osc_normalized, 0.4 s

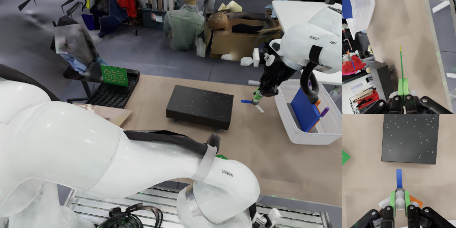R 534 -193 216, -1 34 -94, 100 0 0, 19. L 218 -121 119, 79 -21 -58, -56 15 -81, 3. Camera -113 37 798, 64 11 -76, 17 -99 0

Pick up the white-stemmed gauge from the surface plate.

[0.001, 0.004, 0.001, 0.000, 0.003, -0.010, 1.00, 0.081, 0.059, 0.090, -0.002, -0.024, 0.010, 1.00]
